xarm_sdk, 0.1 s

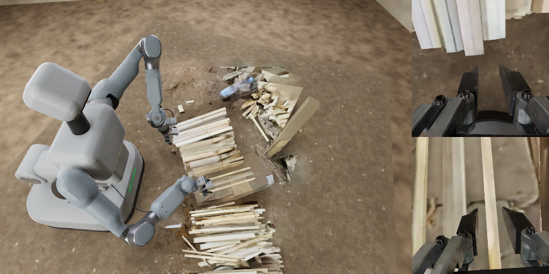R 539 -7 104, 50 18 -85, 33 -94 0, 28. L 256 249 276, 9 2 -100, 23 -97 0, 22. Camera 527 -469 1508, -3 53 -85, 100 5 0
right.set_servo_cartesian([538.9, -6.6, 104.2, -179.7, -31.8, 19.2])
right.set_gripper_position(235)
left.set_servo_cartesian([255.6, 248.8, 275.7, 179.8, -5.5, 13.4])
left.set_gripper_position(183)

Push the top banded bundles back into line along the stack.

right.set_servo_cartesian([540.3, -7.2, 121.2, -180.2, -32.0, 19.8])
right.set_gripper_position(240)
left.set_servo_cartesian([262.1, 252.1, 251.5, 180.0, -5.1, 13.6])
left.set_gripper_position(177)
